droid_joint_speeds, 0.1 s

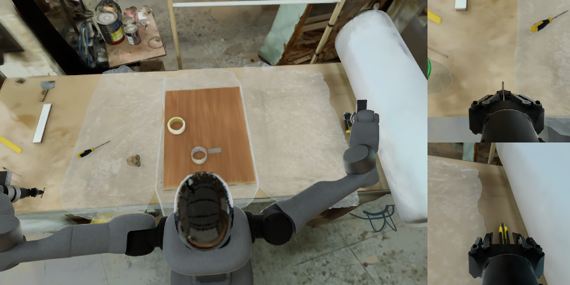R joints -130 -30 49 44 107 -22 -15, 603 -815 108, 61 -34 -72, -22 -94 26, 46. L joints 50 26 35 -67 -82 24 50, 273 781 77, 34 -1 -94, 0 -100 1, 4. Camera -144 -11 1209, 49 -3 -87, -6 -100 0

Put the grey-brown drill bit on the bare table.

[0.00, 0.00, 0.00, 0.00, 0.00, 0.00, 0.00, 0.56, -0.03, -0.15, 0.11, 0.01, -0.03, -0.09, -0.16, 1.00]
